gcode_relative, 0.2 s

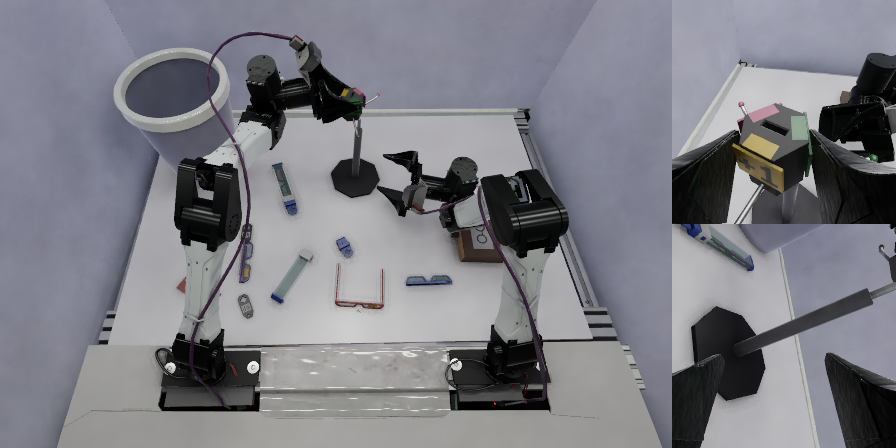R 449 -83 110, 23 97 -1, 50 -11 86, 85. L 537 4 277, 15 -98 9, -99 -15 3, 54. Camera -112 42 851, 49 0 -87, -1 -100 0

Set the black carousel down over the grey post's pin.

T1 G91 G1 X0.0 Y0.0 Z0.0 A0.0 B0.0 C0.0 S85.9
T2 G91 G1 X-3.1 Y-5.3 Z-0.2 A0.0 B-0.2 C-0.1 S12.9
